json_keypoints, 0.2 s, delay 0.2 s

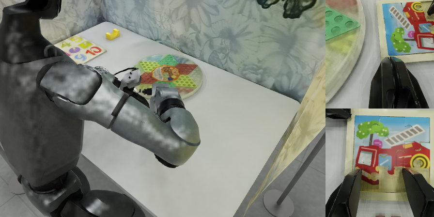R 249 -106 17, 40 37 -84, 64 -77 -3, 44. L 274 -22 14, 45 -69 -56, -84 -55 -1, 0. Camera -156 -451 579, 55 46 -70, 64 -77 0
{"right": {"points": [200.3, -150.6, 117.3, 228.3, -81.6, 18.0, 269.3, -130.3, 16.0]}, "left": {"points": [219.2, 60.6, 81.3, 265.3, -27.5, 13.4, 282.1, -16.6, 13.6]}}

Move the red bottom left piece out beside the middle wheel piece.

{"right": {"points": [194.0, -156.1, 112.7, 224.4, -88.0, 13.4, 265.6, -137.3, 12.9]}, "left": {"points": [217.0, 62.8, 77.0, 262.3, -24.0, 6.9, 279.0, -12.9, 6.8]}}
